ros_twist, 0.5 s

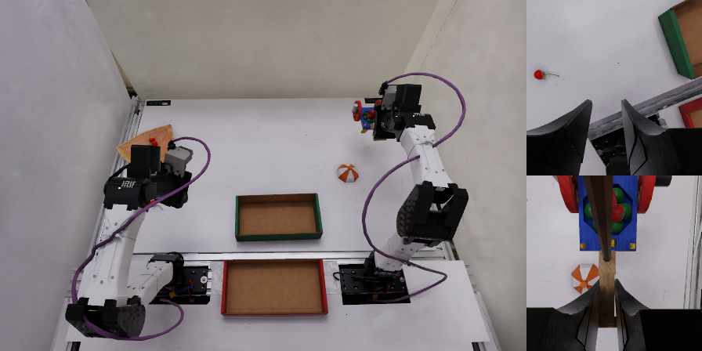R 432 -345 182, 69 1 -72, 2 -100 1, 14. L 198 270 187, 52 -23 -82, -40 -92 0, 36. Camera -181 18 937, 51 1 -86, 0 -100 -1

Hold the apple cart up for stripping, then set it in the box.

right_twist: {linear: {x: -0.022, y: 0.132, z: 0.002}, angular: {x: -0.03, y: 0.01, z: 0.59}}
right_gripper: {position: 0.000}
left_twist: {linear: {x: 0.005, y: -0.008, z: 0.004}, angular: {x: -0.01, y: -0.04, z: -0.01}}
left_gripper: {position: 0.036}
